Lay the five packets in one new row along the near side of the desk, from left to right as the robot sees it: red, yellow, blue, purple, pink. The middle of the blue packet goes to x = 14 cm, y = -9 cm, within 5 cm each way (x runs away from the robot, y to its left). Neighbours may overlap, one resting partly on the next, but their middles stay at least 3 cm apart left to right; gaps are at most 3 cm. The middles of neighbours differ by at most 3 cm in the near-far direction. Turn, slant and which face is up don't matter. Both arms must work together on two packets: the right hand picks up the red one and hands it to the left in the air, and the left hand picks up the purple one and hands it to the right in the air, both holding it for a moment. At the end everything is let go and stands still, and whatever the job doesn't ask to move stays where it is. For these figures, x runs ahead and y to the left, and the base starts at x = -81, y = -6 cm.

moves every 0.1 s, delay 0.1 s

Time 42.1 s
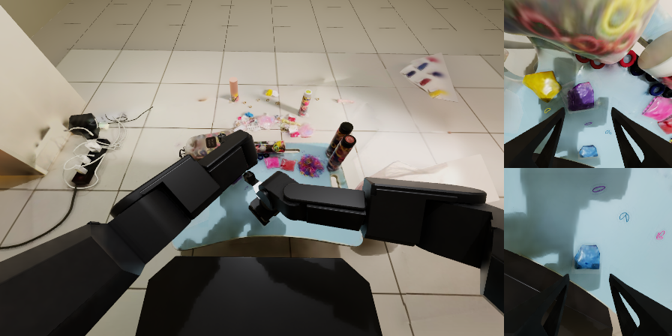C560 R513654300497600503575500566061e584583281 L488659336498600504585499553072e448591281

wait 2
L499503498499501500500
L496504497
L494506496
L491507495499501500500
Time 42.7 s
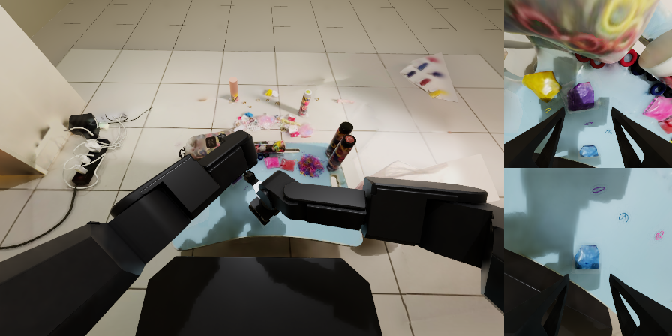C560 R513654300497600503575500566061e584582281 L488659336499600503585499553072e448591281

L490506495
L488507495499501501500
L487510494
L489511495
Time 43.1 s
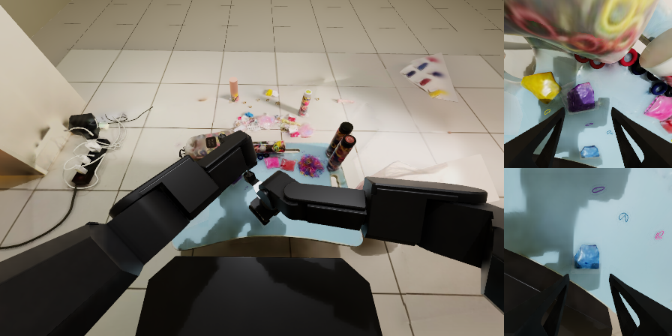C560 R513654300497600502575500566061e584582281 L488659336499600503586499552072e448591280

L491511495
L491510495
L492509495
L494508495
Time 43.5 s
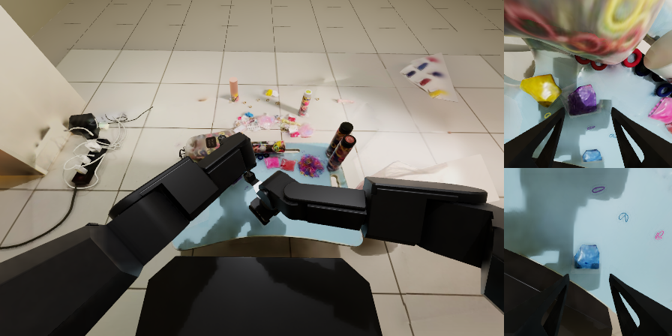C560 R513654300497600502575500566061e584582281 L487661336499600503586499550072e448591280

L494508496
L494509495
L495508495
L496508495
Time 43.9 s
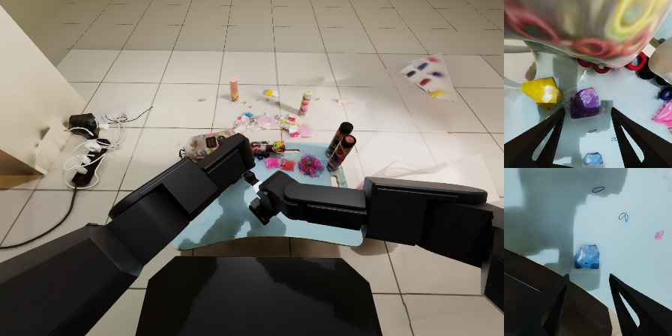C560 R513654300497600502575500566061e584582281 L486662336498600504586500551072e448591280

L497508495
L498508495
L499508494
L500508494
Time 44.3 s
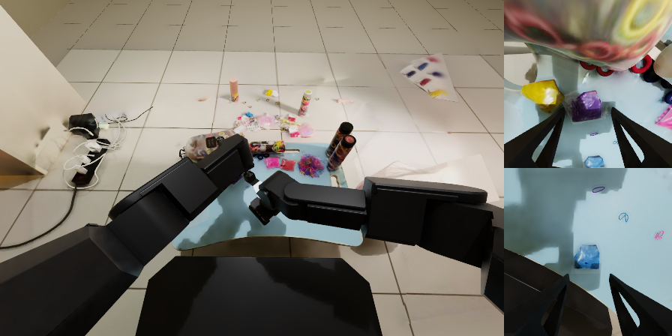C560 R513654300497600502575500566061e584582281 L485663336498600504586500551072e448591280

L501508494
L501508494
L500507494
L500500500500500500500
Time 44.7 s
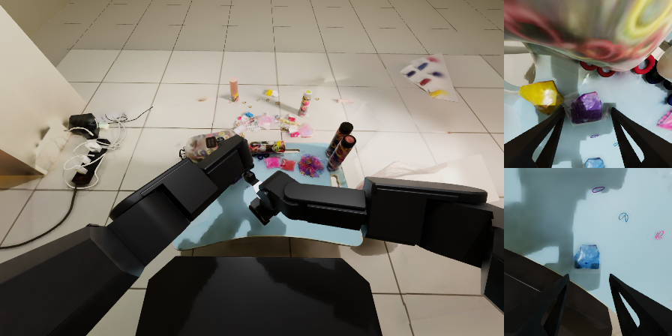C560 R513654300497600502575500566061e584582281 L485664336498600504586500551072e448591280

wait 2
L500502499
L500504496
L500505494
L500505493499500499500
L499506493499500499495
L498507493499500499495
L498507493499500500494
L498508493499500500494
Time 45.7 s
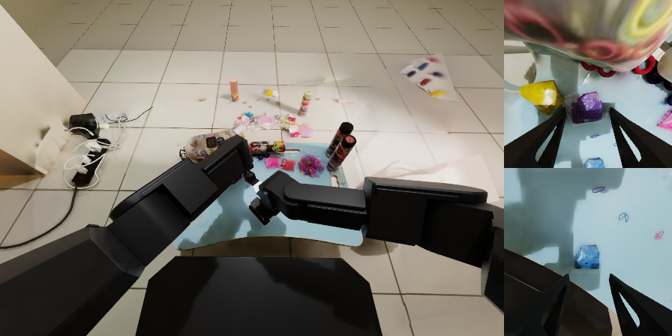C560 R513654300497600502575500566061e584582281 L485664336498600504586500551067e448591280

L498507493499500500494
L499506493499500499494
L499506493499500499494
L499507493499500499494
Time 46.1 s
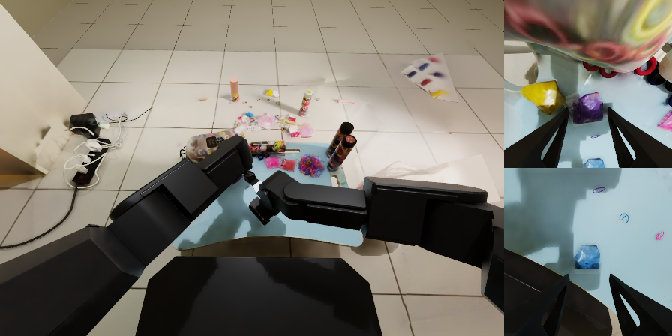C560 R513654300497600502575500566061e584582281 L485664336498600504586500552059e448592279

L499507493499501499494
L499507493499501499494
L499507493499501500494
L499507493499500500494
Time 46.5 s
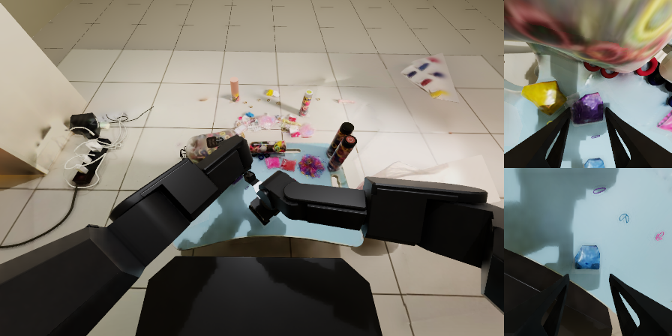C560 R513654300497600502575500566061e584582281 L485664336498600504585500552053e448592279

L499507493499500499494
L500507493499501499507
L500507493
L499507493
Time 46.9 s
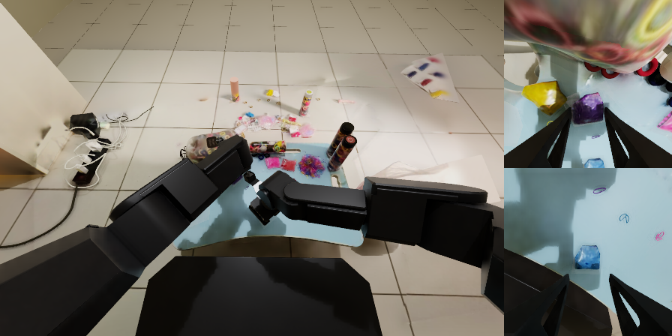C560 R513654300497600502575500566061e584582281 L485664336498600504585500552051e448592279

R498495501504499499500 L500501493
R497490502507497497500 L501496493
R493479504514492497500 L502485495500504500500
R492484503511493499500e495492511 L498487500501504501500e488495505
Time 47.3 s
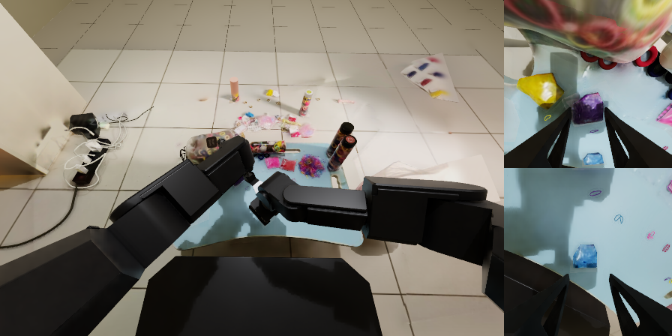C560 R513653300500600507575496566061e584582282 L487663334499600502586499552051e448592279

R489481500512492499500e493489514 L494483504503504502500
R491483504518491503500 L498476502501506501500
R485483504522487511500 L502467505503510501500
R488488499520488515500 L507467504503513501500
